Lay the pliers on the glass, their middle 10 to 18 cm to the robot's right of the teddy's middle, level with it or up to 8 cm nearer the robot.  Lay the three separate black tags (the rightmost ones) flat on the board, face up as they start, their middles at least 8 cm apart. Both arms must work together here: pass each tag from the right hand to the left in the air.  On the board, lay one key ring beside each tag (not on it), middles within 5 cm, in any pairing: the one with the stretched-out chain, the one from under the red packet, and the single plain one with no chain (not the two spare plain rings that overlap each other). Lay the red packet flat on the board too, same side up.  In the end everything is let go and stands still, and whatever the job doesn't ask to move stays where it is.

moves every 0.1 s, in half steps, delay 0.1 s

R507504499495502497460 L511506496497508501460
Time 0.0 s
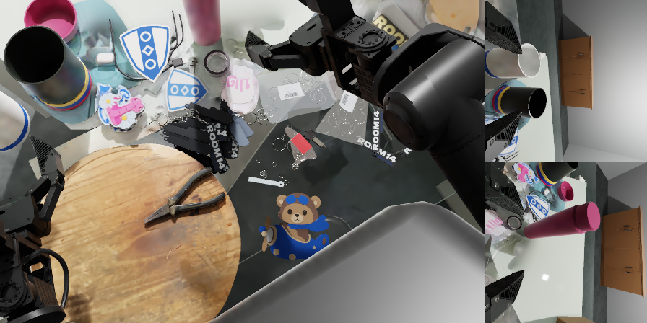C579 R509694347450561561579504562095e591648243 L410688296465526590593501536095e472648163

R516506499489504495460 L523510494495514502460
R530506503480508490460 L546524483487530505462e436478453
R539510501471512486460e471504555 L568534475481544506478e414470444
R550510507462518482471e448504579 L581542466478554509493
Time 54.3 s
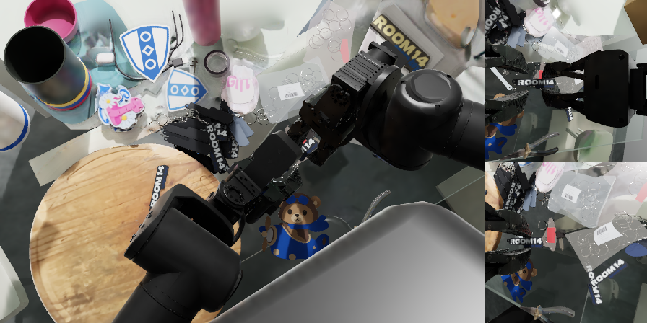C579 R527726296481596481569500427020e608637265 L521724290545579542569500427032e452650195

R501498503 L509512509
L505504504
L504500502
hold
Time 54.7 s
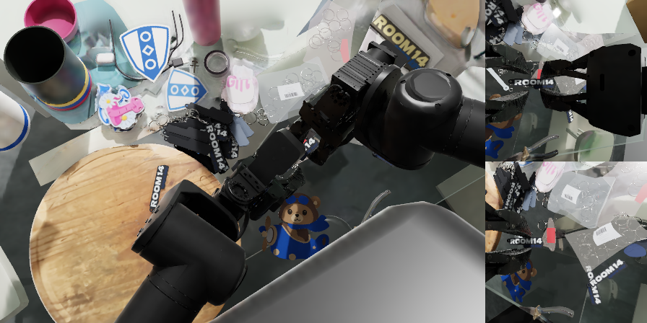C579 R527726296481597482569500428020e609636266 L522727291545579542569499427032e453650197

hold
hold
hold
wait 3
L499500502500500500468
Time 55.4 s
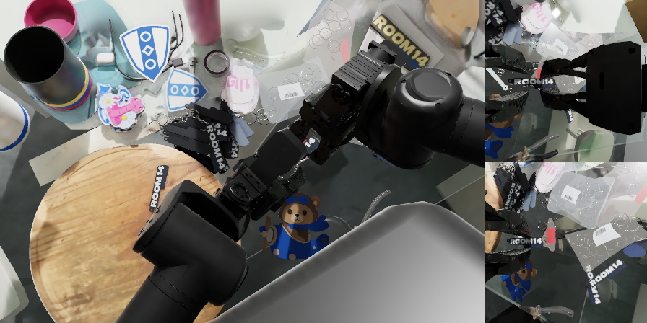C579 R527726297481597482569500428020e609636266 L522727292545579542569500427032e453650197

L499500502500500500468
L500500500500500500477
L500500500500500500487
L500500500500500500487
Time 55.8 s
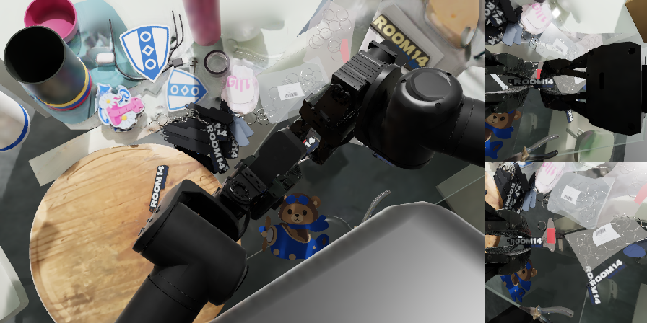C579 R527726297481597482569500428020e609636266 L522727292545579542569500427014e453650197

L500500500500500500487
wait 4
R500500500500500500514
R500500500500500500513
R499500502502500501510
hold
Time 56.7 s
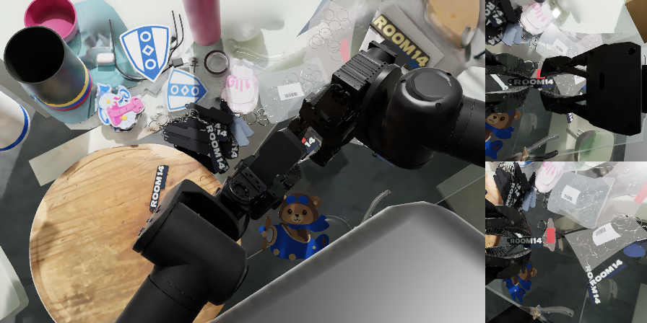C579 R527726297481597482569500428031e609636266 L522727292545579542569500427014e453650197

hold
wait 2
R502498501501502498500 L494500495500494500490
R504498502502504496500 L486502489500490500490
R503494504505508494500 L465504467500482500490
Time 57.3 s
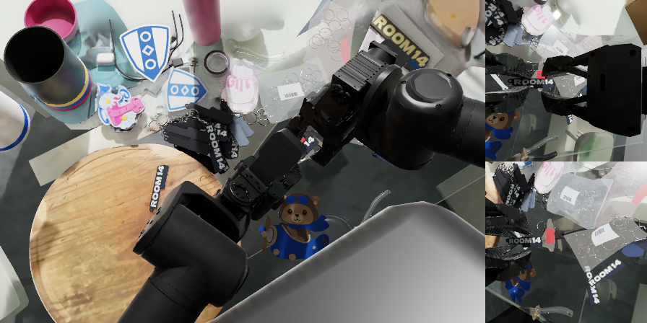C579 R527726297482597483568500427032e609636266 L521726292544579544570500429014e454650194

R502492505507512490500 L444506450498474499490
R482494509507514490479e473512514 L423508429496468498490
R464498518508516488479e453518524 L410506420498464499490
R431504536511516487484 L404508413498462499490
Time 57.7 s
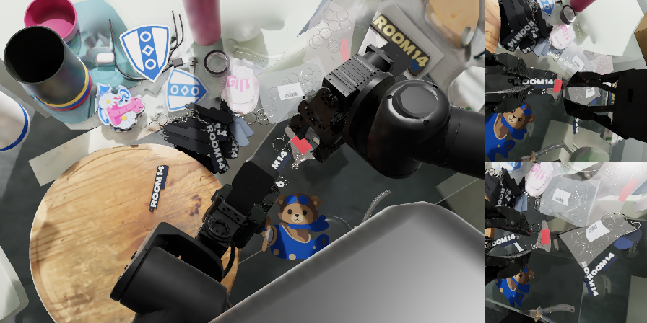C579 R527725300490599491560499420017e602639267 L506727280532578553585501447014e452648176

R407512546511516487494 L403508411498462499490
R395518547509514491500 L403510412498464499490
R397522548508514493500 L406512414496464498490
R423524534505510494500e400502531 L424520427496472498490
